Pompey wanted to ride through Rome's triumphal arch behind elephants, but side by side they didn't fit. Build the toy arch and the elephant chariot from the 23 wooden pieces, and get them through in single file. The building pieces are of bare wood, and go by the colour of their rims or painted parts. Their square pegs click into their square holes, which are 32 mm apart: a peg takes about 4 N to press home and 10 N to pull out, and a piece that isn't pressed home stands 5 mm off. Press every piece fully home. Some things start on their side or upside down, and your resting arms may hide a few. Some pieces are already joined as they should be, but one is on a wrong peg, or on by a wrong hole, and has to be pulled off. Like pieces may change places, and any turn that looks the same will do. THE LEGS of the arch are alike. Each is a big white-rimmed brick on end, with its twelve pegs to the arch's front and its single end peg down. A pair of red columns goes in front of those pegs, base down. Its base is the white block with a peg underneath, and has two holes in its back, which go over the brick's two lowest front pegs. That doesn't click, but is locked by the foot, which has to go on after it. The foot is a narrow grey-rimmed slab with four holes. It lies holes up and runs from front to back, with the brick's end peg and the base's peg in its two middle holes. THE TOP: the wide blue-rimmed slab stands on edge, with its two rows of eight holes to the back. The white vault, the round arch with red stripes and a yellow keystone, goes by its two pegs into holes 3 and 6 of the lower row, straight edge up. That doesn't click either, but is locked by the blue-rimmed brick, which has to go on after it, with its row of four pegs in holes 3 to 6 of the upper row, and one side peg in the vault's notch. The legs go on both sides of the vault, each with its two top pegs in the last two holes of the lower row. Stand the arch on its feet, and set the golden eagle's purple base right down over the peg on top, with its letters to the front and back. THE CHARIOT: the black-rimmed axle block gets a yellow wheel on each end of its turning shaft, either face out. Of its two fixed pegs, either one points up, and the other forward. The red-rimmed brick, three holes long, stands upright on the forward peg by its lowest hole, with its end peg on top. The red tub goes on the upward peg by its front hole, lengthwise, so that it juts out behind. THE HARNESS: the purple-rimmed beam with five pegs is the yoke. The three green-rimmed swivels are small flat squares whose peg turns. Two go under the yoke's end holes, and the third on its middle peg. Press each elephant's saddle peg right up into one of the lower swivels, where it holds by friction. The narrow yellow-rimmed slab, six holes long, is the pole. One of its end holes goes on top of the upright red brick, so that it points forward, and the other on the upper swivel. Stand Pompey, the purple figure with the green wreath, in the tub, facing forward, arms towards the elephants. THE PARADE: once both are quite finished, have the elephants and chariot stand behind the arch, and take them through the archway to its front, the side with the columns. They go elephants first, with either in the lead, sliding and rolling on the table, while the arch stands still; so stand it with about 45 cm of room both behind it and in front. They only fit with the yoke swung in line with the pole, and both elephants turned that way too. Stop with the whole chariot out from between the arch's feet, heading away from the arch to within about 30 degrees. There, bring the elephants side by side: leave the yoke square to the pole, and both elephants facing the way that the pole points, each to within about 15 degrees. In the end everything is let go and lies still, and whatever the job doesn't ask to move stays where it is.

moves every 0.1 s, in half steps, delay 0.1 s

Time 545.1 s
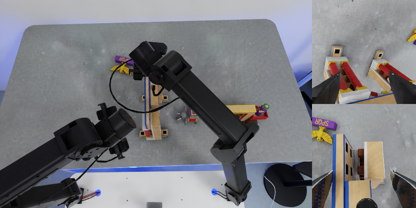C567 R498653349495581559600508498071 L468661300505588548471456585062

R508574491470494485500
R510576482469494483500
R511580478467492481500
R512584472463490480500
R511588470461490479500
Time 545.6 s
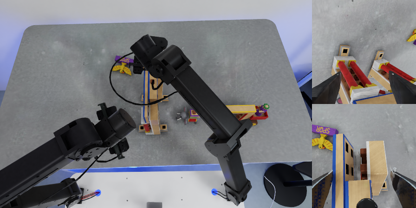C567 R497653355494580560599511495072 L468661300505588548471456585062

R511592466459490479500
R511592459459488479500
R510590451459488479500
R509588447460488477500
R509588447460486477500
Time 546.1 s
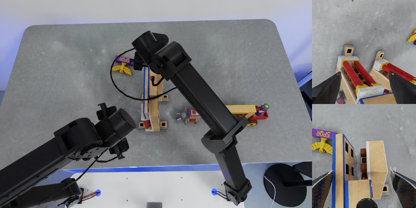C567 R497654358493580560599513494072 L468661300505588548471456585062

R511590447460488477500
R511588447460488477500
R511588447460488477500
R511588447460488477500
R511588447460488477500
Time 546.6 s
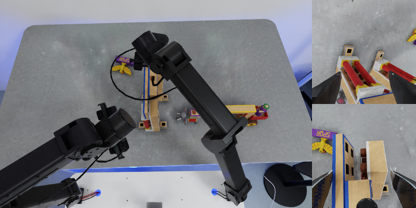C567 R497654358493580560599513494072 L468661300505588548471456585062

R511588447460488477500
R509588447460488477500
R509588447460486477500
R511590447460488477500
R511588447460488477500
R500500500500500500500
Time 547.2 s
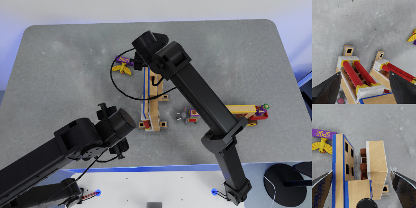C567 R497654358493580560599513494072 L468661300505588548471456585062

hold
R498514498
R498516491495498497500
R498518481493496494500
R498520471491494492500
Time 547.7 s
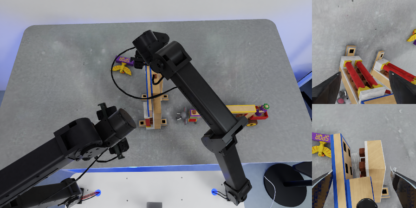C567 R498654359494579561599513493072 L468661300505588548471456585062

R498522463490494490500
R499524455488494489500
R498524453486492487500
R498526451484490486500
R498528451484490486500
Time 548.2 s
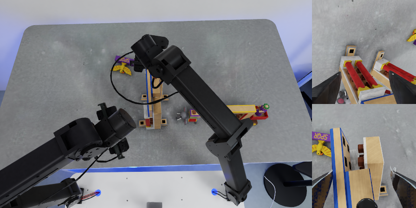C567 R498654356496578563599511493072 L468661300505588548471456585062

R499530447483490486500
R499532447483490486500
R500534445483490486500
R500536445481488486500
R499536447481488486500
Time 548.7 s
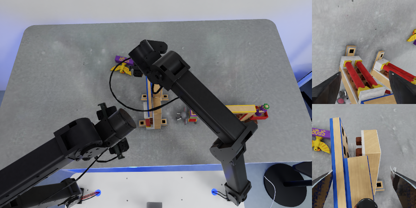C567 R499653352499577563600507493072 L468661300505588548471456585062

R499538449478488487500
R499538449479488485500
R499540447477488485500
R500540445477488485500
R499542449476488487500
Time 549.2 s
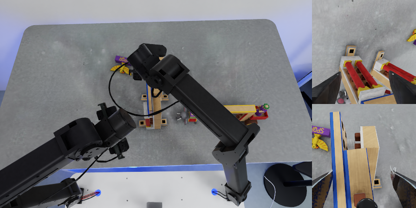C567 R499653349500577564600505494072 L468661300505588548471456585062

R500542453476488489500
R499540457476488489500
R499542459476488489500
R499542457476488489500
R499540459476488489500
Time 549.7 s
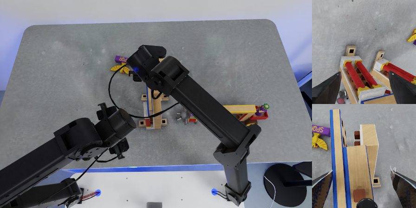C567 R499653348501577564600504494072 L468661300505588548471456585062

R499540459476488489500
R499540457476488489500
R499540459476488489500
R499542459476488489500
R499540457476488489500
R499540459476488489500
R499540459476488489500
R500500500500500500500
hold
R498504498
R497504493
R497504493
R503486495495492503514 L503496503501506504510
R509468494492488507514 L507492506505510507510
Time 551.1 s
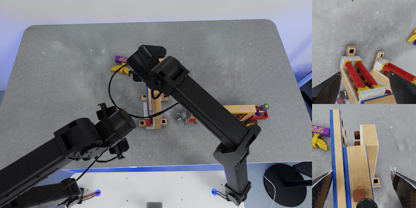C567 R499653348501577564600504494075 L468661300505588548471456585064

R518466500491474514509 L514482513507522514506
R529464508496468520500 L517474518510530521500
R534466513501462525500 L521472519511534525500
R527466510507460526500 L521472519513536527500
R519468506513458525500 L519474518513536527500
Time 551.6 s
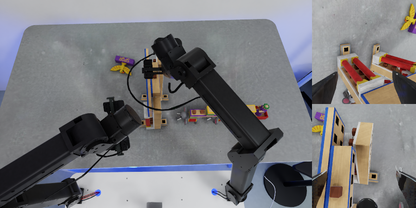C567 R507650349480581555598515513086 L472657304504585552493448585071

R515470505516458522500 L519474518513536527500
R512476509518456520500 L521474517510534529500
R510482508518456520500 L523474517510534529500
R506490509519456518500 L521478517512534529500
R504494511519456518500 L521478517512534529500
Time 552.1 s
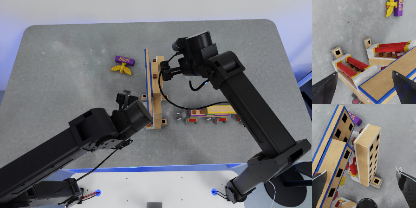C567 R513651350452574548586528543086 L477652308501581558526444578071

R503500517517454518500 L521478517512534531500
R502504519517454518500 L523480517512534531500
R501514523516456520500 L523484517512534531500
R503520523514456521500 L523486517512532531500
R507520526515458526500 L525486518512532531500
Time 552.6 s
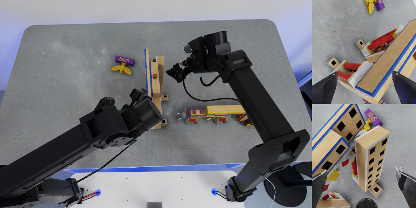C567 R515657354430563532564536568086 L482648311499577564557448563071

R509516524515458526500 L525486516512532531500
R507510524518458528500 L527488516512532531500
R508510522518460528500 L527492516512530531500
R502516521517460528500 L527494516511530533500
R496518520517460528500 L528494514511530533500
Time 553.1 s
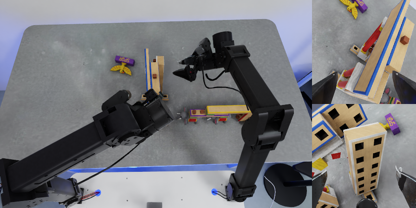C567 R519667361412547512534541585086 L487647314498572569581461543071

R481526512516460530500 L530494515513530534500
R472530506514462530500 L530496515512528531500
R477514501510476521500 L520496510508518520500
R473500492507486514500 L520496510508518520500
R466488495508492510500 L524496511511520525500
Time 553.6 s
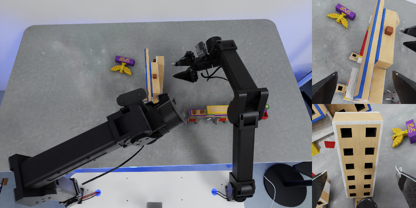C567 R516677364405531492506540591086 L492648316496567574595479524071

R469486500509496508500 L522496511510516521500
R484490501505498505500 L520500512508516520500
R494486501 L519500516508516520500
R498482502 L521502517508516520500
R498482500 L515504515505510513500
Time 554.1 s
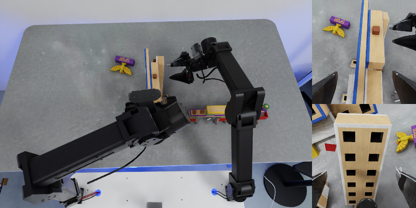C567 R512678363405529490502538593086 L496648319496563578599495509071

R498482500 L509504516505504505500
R498482500 L507506516503502503500
R498484500 L504508517
R498490500 L505510515
R498494500 L506508511
